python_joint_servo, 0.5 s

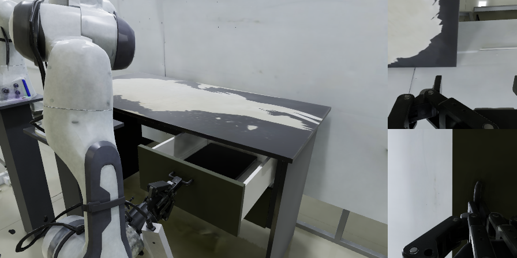R joints -118 83 -10 -86 66 59 96, -16 -654 264, 96 -3 29, 29 0 -96, 8. L joints 2 -63 8 -161 5 127 5, 349 309 717, 49 0 -87, 0 100 1, 88. Camera -475 -1017 665, 76 52 -39, 57 -82 3
right.servo_j([-2.062, 1.442, -0.173, -1.498, 1.148, 1.036, 1.671])
right.gripper.move(0.008)
left.servo_j([0.037, -1.107, 0.143, -2.815, 0.089, 2.225, 0.088])
left.gripper.move(0.088)

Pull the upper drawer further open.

right.servo_j([-2.136, 1.514, -0.160, -1.352, 1.096, 0.968, 1.732])
right.gripper.move(0.000)
